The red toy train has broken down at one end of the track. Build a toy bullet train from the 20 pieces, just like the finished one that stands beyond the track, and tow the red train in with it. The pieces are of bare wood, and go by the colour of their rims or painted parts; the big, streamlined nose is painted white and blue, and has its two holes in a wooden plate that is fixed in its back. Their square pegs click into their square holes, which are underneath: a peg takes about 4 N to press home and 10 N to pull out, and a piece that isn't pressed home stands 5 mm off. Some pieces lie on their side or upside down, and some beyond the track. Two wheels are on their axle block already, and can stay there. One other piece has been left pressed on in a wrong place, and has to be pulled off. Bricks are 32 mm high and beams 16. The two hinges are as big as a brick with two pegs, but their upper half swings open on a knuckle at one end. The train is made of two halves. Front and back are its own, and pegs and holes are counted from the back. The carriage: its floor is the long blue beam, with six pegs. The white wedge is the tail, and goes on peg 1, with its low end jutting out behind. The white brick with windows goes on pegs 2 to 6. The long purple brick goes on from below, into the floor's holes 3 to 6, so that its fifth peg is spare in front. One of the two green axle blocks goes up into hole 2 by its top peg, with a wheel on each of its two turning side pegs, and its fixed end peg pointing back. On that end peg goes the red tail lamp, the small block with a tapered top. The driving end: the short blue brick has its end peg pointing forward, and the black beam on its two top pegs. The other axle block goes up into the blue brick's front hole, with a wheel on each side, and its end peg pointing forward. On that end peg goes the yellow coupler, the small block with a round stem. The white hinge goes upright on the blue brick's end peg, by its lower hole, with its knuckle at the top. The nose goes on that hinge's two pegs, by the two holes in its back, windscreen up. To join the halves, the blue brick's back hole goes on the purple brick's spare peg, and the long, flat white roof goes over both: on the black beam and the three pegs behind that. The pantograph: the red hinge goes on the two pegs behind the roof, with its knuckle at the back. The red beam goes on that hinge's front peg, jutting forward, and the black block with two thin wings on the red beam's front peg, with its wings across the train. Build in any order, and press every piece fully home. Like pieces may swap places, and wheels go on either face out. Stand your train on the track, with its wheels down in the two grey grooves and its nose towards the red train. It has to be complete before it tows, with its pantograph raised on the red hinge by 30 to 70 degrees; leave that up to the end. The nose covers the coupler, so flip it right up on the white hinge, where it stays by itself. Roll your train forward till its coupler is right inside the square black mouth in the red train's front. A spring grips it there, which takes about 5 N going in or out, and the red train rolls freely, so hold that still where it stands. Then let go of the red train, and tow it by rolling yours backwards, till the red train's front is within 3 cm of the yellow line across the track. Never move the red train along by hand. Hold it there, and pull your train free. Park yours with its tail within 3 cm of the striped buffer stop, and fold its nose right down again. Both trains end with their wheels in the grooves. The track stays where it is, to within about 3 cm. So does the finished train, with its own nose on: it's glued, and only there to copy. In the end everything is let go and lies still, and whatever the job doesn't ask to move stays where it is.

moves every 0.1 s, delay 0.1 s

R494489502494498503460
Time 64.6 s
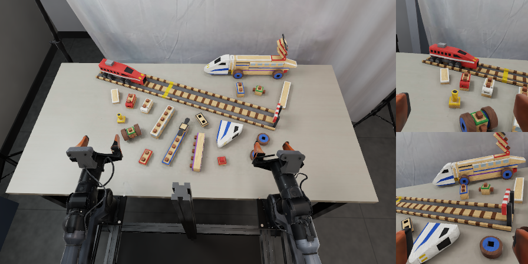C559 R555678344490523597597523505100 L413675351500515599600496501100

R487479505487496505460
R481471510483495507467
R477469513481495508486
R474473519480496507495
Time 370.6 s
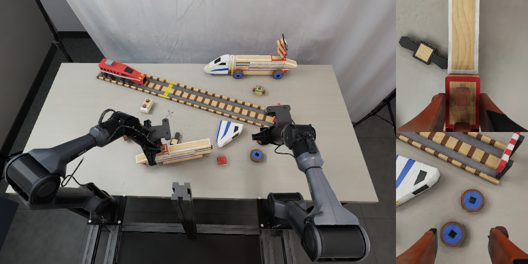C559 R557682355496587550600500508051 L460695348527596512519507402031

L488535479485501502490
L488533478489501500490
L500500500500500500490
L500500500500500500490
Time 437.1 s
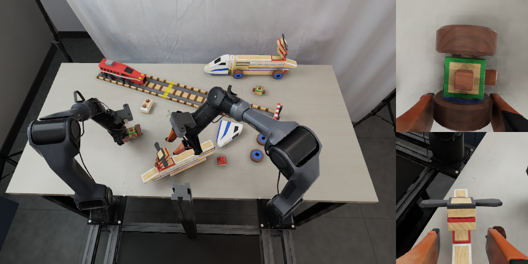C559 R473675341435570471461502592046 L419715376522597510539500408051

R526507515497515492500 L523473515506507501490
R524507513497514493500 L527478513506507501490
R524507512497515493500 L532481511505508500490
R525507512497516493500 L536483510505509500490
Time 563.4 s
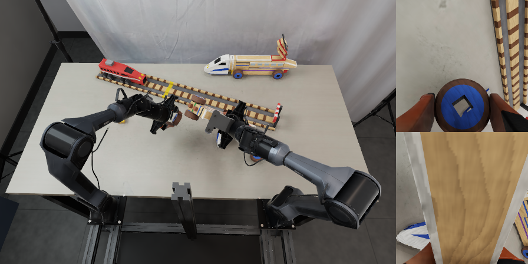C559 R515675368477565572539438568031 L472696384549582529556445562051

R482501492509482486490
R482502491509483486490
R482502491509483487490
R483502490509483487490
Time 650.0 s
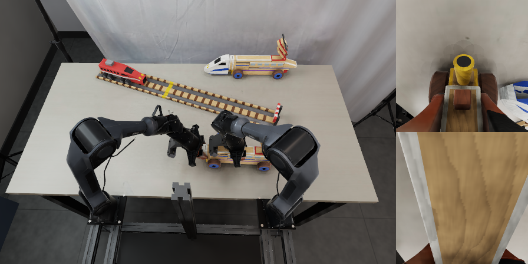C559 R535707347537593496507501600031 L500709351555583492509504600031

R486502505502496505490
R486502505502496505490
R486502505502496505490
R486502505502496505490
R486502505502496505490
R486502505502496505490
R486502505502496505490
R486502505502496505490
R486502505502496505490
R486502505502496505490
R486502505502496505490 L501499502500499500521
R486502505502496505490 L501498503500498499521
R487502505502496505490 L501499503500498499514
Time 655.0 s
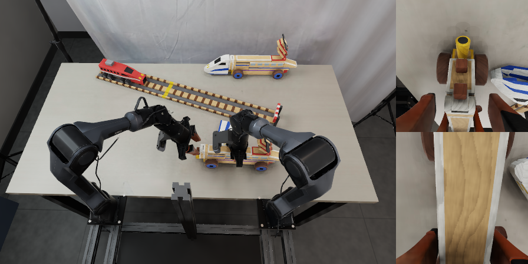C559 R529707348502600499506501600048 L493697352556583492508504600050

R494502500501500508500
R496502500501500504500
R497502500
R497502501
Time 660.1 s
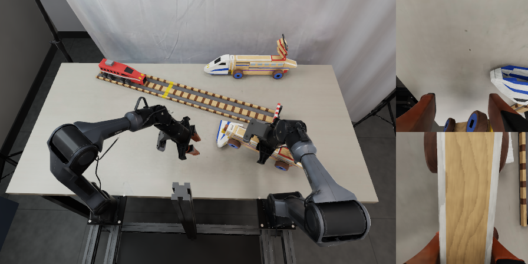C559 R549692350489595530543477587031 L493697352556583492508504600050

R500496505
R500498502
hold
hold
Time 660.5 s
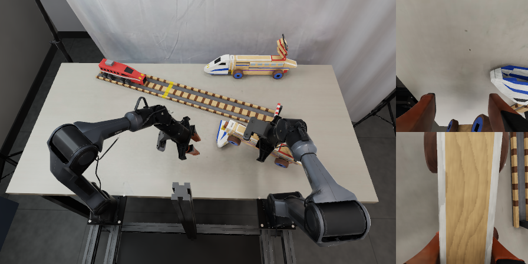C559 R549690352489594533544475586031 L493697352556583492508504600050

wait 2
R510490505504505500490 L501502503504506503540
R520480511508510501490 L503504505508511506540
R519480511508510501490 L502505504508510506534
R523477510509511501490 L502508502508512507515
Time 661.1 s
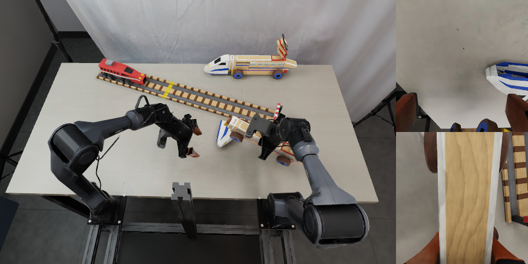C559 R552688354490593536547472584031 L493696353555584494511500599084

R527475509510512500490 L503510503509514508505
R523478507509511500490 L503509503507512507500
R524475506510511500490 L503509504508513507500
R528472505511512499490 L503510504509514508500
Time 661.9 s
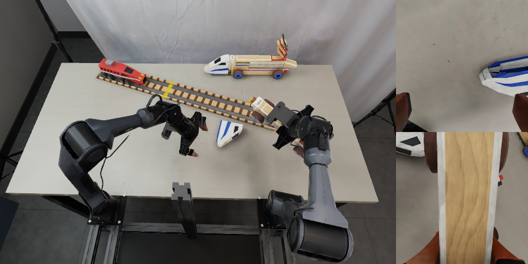C559 R569673358504583556566456561031 L496698358542591500537482591098

R514483500506506499490 L505509506509514508500
R506491500503503500490 L505509508511515509500
R503495500 L507509510513517511500
R501495500 L507510511514518511500
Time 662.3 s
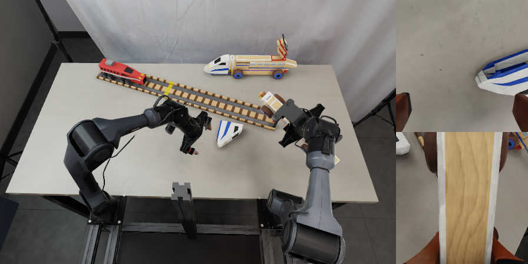C559 R573669358509580559569452554031 L498699360536593505551476582098

R501495501 L508509512514518511500
R501495501 L508509512514518511500
R501496501 L509508513514518512500
R501497501 L510509513514518512500
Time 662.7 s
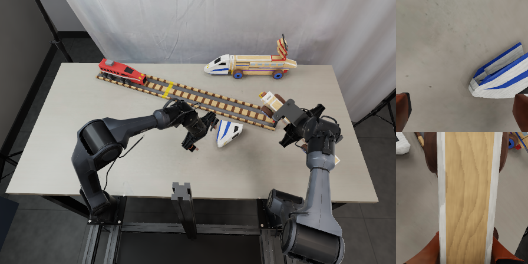C559 R573668358509580560570452553031 L501700364528595515568470567098

R500498501 L510509512514518512500
R500498501 L511508512514518512500
L512507512514518512500
L513507512515518512500
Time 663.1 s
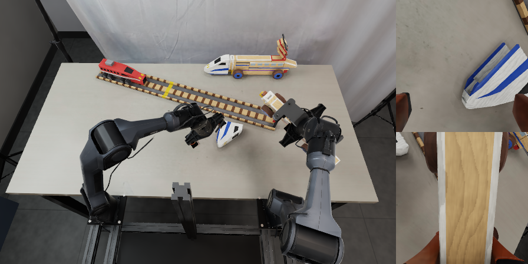C559 R573668358509579560570452553031 L505702368521594526582469548098

L514507512515518512500
L514507511515518512500
L516506511515517512500
L517505511515517512500
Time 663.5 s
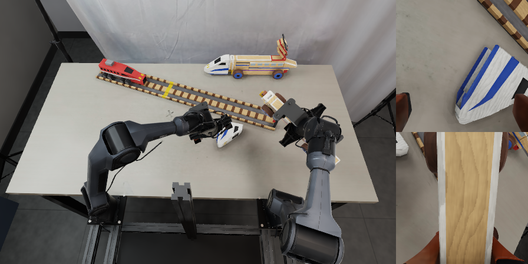C559 R573668358509579560570452553031 L510703372516591538592472527098

L519504510515517512500
L519504509515517513500
L520504508515517513500
L521504507515517512500
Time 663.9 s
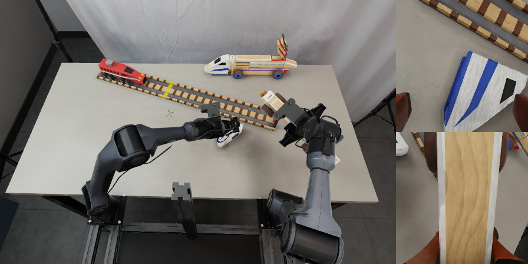C559 R573668358509579560570452553031 L517703375515585550598480506098

L521503506515517512500
L520502504514515511500
L516502503511512509500
L512505503508509507500
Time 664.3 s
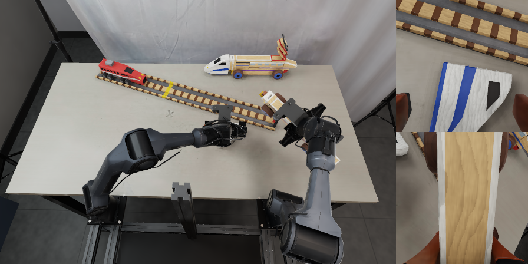C559 R573668358509579560570452553031 L522704377516579560599489488098

L509507504505507505500
L508508504504506504500
L509508504504505504500
L509507504504505504500
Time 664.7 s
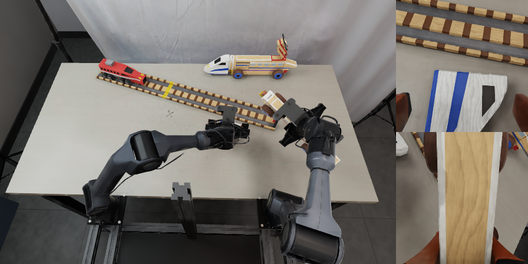C559 R573668358509579560570452552031 L525705378516575564598496481098

L509507504504505504500
L508506502503505503500
L506505500502504502500
L504504499501503501500
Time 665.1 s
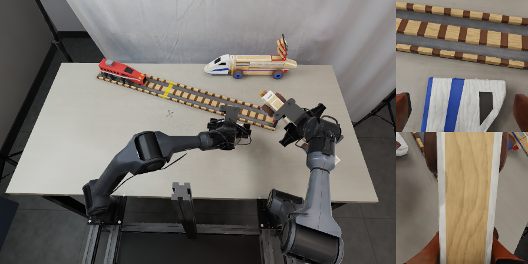C559 R573668358509579560570452552031 L527706380516573566598499478098

L504503498
L504504498
L504504498
L504503498
L503502498
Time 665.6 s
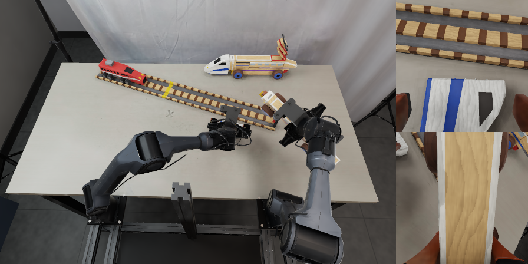C559 R573668358509579560570452552031 L527707380516573566597499477098

hold
hold
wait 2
L501506506
L502510511
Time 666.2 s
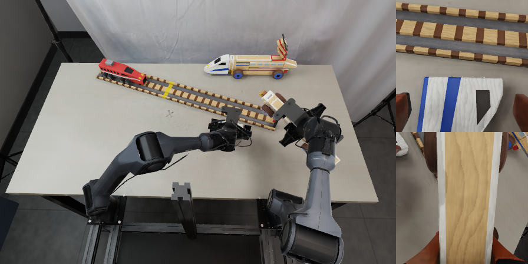C559 R573668358509579560570452552031 L528707380517573566597500476098

L502512514
L501511514
L499509514500498500500
L498506512
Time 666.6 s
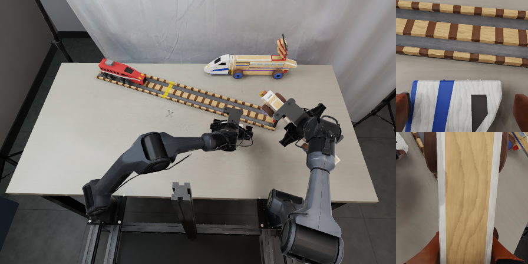C559 R573668358509579560570452552031 L530711382518573566597500474098

L498505510
L498505510
L498507511
L497508510
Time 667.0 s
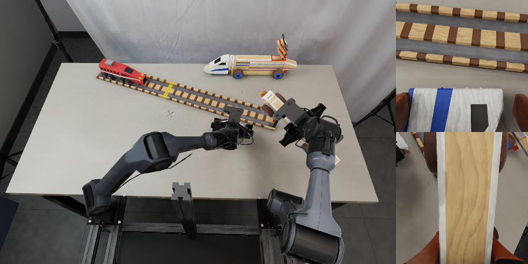C559 R573668358509579560570452552031 L531712384518572567597500475098

L496508508
L495509506
L495509505
L495509504
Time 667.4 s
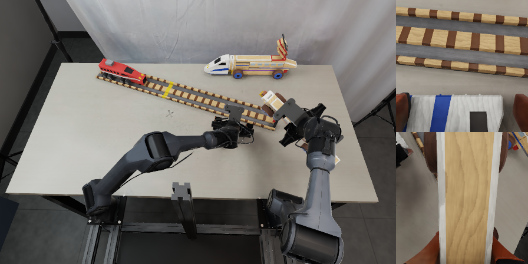C559 R573668358509579560570452552031 L532712385518572567597500474098

L494509504
L494508504
L494508504
L495508503
L495508502
L495508501
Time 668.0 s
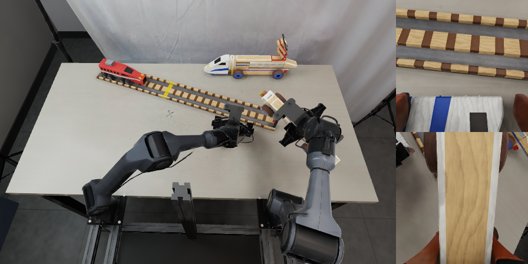C559 R573668358509579560570452552031 L532712386519572567597499474098

L495507500
L495507500
L495507500
L496506500
L496506500
L497505499
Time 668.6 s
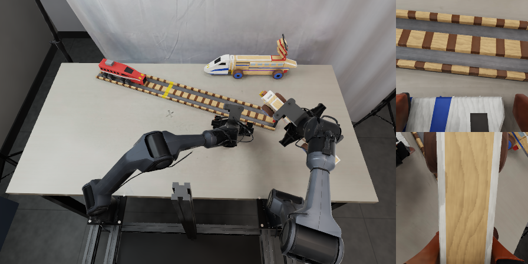C559 R573668358509579560570452552031 L532712386519572567597499474098

L498505499
L498505499
L499505499
L499505498
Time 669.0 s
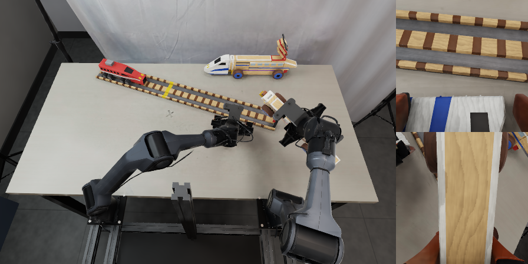C559 R573668358509579560570452552031 L532712387519572567597499474098

L499504498
L499504497
L499505497
L500505498
L499505497
L499504497
L500505497
L500505497499500501483
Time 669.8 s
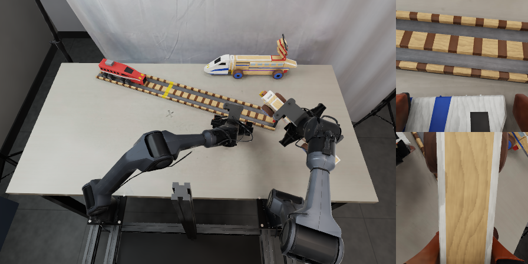C559 R573668358509579560570452552031 L531712387518572567597499474098

L500504497499500501483
L500504497500500500491
L501504496
L502504496
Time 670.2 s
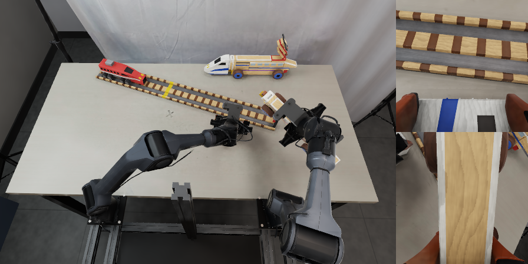C559 R573668358509579560570452552031 L531712388517571568597500475082

L502504495
L501504495
L501504495
L501504495
L501504495
L501504495
L501504495
L501504495
L501504495
L501504495
L501504495
L501504495
L501504495
L501504495
L501504495499500501517
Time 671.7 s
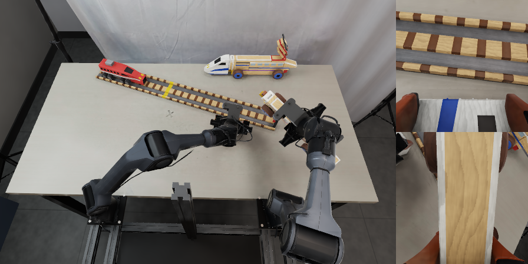C559 R573668358509579560570452552031 L531712388517571568597500475082

L501504495499500501517
L501504495499500501510
L500504495
L499504495
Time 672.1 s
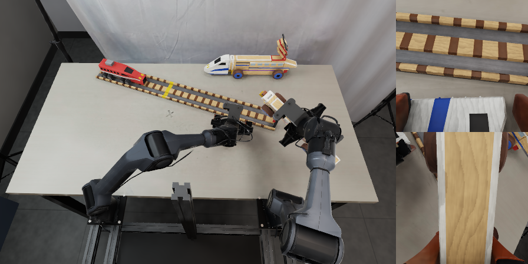C559 R573668358509579560570452552031 L531712388519571568597499474098

L500504495
L500504495
L500504495
L499499490
L498494485
L496487478
L495479472
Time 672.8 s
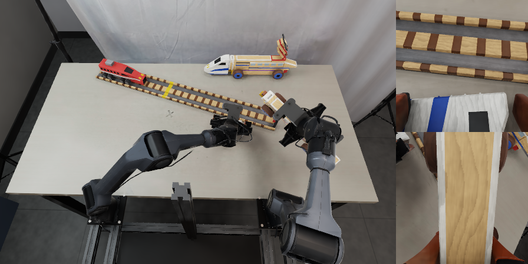C559 R573668358509579560570452552031 L530712387517571568597501475098

L500478475
L507475480500502496500
L510472488502503496500
L512465496504503495500
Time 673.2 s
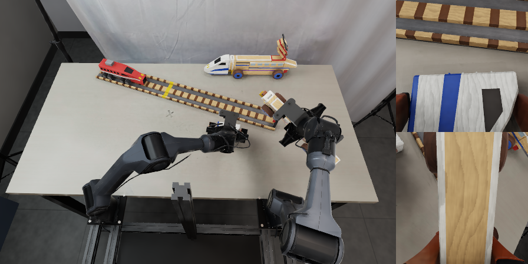C559 R573668358509579560570452552031 L525716380511576564597504478099

L514462498505503495500
L514463498505503495500
L514463499505503495500
L515463499505504494500
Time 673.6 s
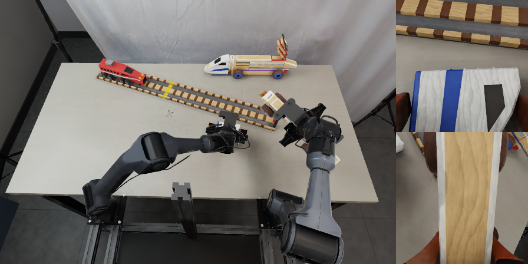C559 R573668358509579560570452552031 L525716380511576564598504478099

L513468500504504495500
L509479500503503497500
L505490501
L501498501
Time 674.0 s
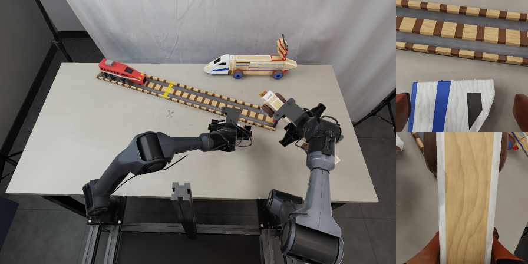C559 R573668358509579560570452552031 L528707379517573566597499477099

hold
hold
hold
hold
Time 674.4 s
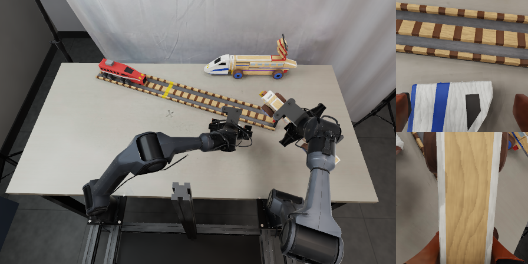C559 R573668358509579560570452552031 L529707379517573566597500476099

L498507505500497500500
L496512509500495500500
L495515511500494500500
L494516511500494500500
L493515511500494501500
L493511510500494500500
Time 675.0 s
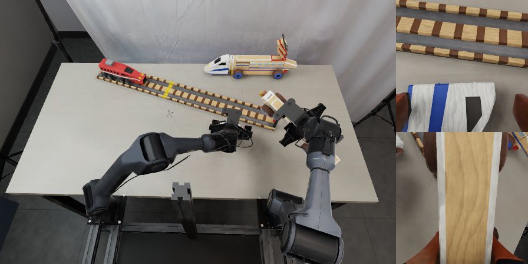C559 R573668358509579560570452552031 L529710381515573567598500478099

L494509510499496500500
L496509510499497500500
L497510511
L498511509
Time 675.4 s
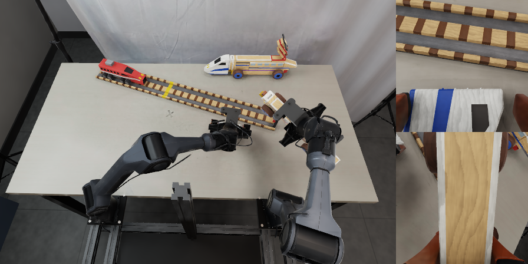C559 R573668358509579560570452552031 L528712383514572568598500481099

L498510507
L498510505
L497509504
L496509504
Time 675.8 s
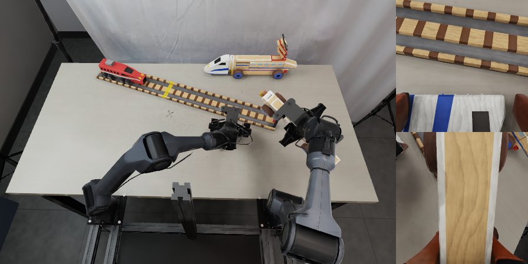C559 R573668358509579560570452552031 L528712384514572568598499481099

L496510503
L497510503
L496509503
L496508502
L496508501
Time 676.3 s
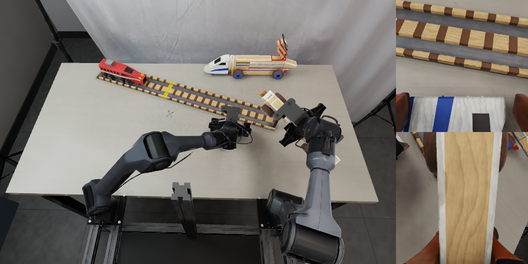C559 R573668358509579560570452552031 L528712385514572568598499481099

L496508501
L497507500
L497507500
L497507499
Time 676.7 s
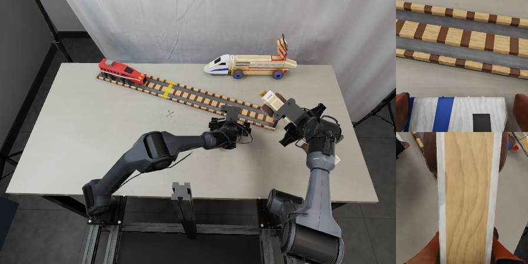C559 R573668358509579560570452552031 L528712386513572568598500481099

L498506499
L498506498
L499506498
L499505498
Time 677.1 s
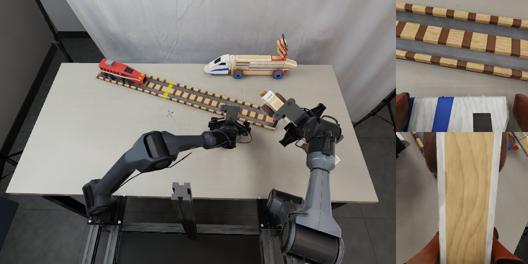C559 R573668358509579560570452552031 L528712386513572569598500481099

L499504498
L499505498
L499505498
L499505497
L499505497
L499505497
L499505497
L499505497499499501482
L499505497499499500482
L500505497499499500491
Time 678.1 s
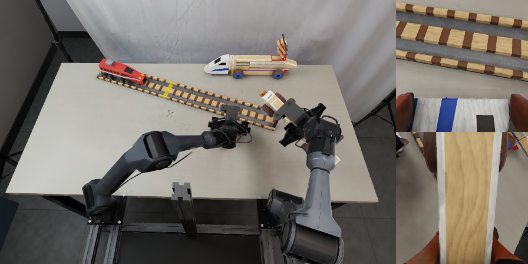C559 R573668358509579560570452552031 L527712387512572569598500482086

L502504496
L502504496
L502504496
L502504496
L502504496
L502504496
L502504496
L502504496
L502504496
L502504496
L502504496
L502504496
L502504496
L502504496
L502504496
L502504496
L502504496499501500518
L502504496499501500518
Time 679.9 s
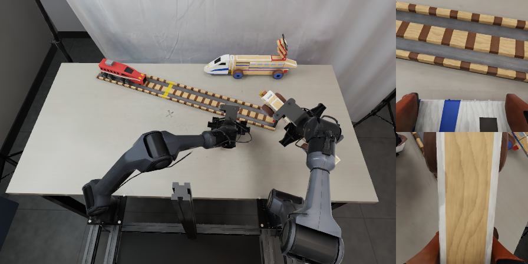C559 R573668358509579560570452552031 L527712387512572569598500482086

L500504496499500501509
L499504497
L499504497
L499504496
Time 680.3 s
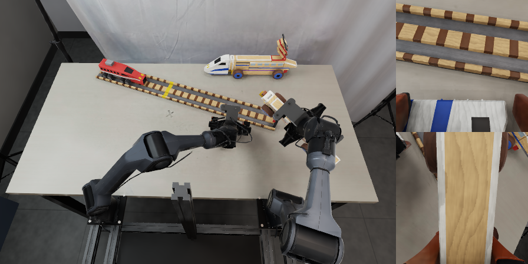C559 R573668358509579560570452552031 L528712387514571569598499481098

L498504496
L498504496
L497499491
L496494486
L495487479
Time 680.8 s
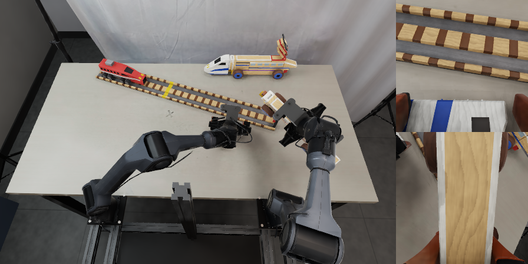C559 R573668358509579560570452552031 L528712386514571569598500481098

L495479473
L499478476
L504472482502500497500
L509464493504502496500
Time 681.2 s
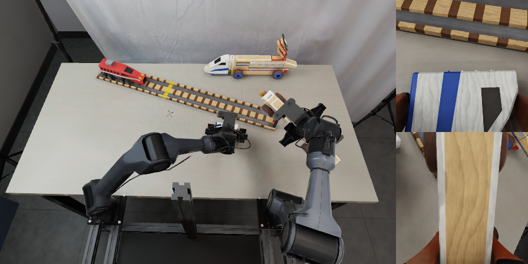C559 R573668358509579561570452552031 L524716380508576565599504484098

L510463498505502495500
L510464500505502496500
L510466500505502496500
L510466500505502496500
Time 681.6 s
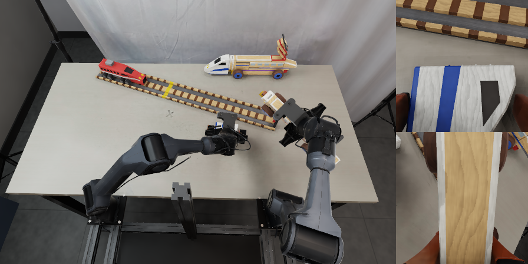C559 R573668358509579561570452552031 L523716378507576565599503485098

L511466500505503495500
L510470500504503496500
L507479501503502498500
L504489502
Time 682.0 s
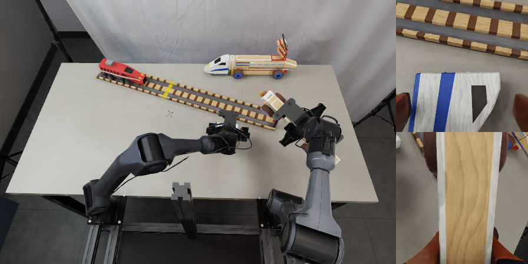C559 R573668358509579561570452552031 L525709378511574566599500484098

L500497501
hold
hold
hold
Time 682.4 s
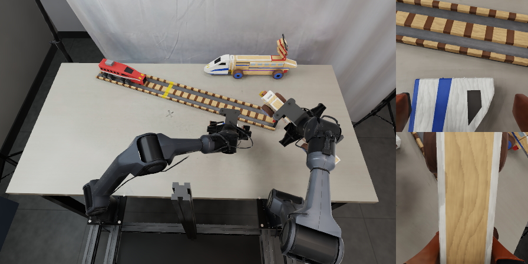C559 R573668358509579561570452552031 L526707378512573567599500483098

hold
L498507506500499500500
L497512511500498500500
L497512511
L497514511500497500500
L498513513500497499500
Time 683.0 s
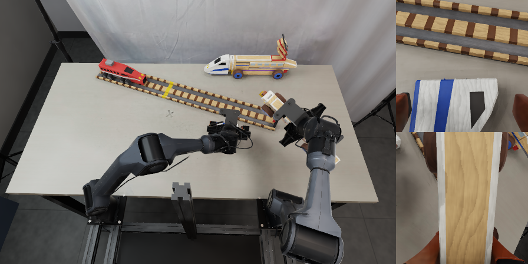C559 R573668358509579561570452552031 L525709379510573568599502483098

L498512513500497498500
L499512512500497498500
L500509509499498498500
L501508509
